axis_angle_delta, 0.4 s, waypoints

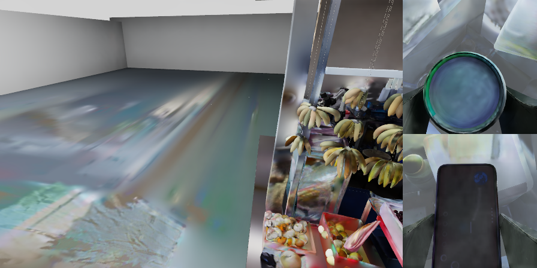R 354 382 388, 59 65 -47, 74 -68 -1, 79. L -105 665 429, -21 87 -46, 97 23 -1, 70. Camera -2254 2560 1298, 89 -19 -41, -21 -98 0

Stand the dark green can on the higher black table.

right position: -0.2 -0.2 -1.0; rotation: -0.94 0.16 -0.28 1.6; gripper: 6.6
left position: 0.0 0.5 0.8; rotation: 0.98 0.06 -0.21 1.0; gripper: 2.2
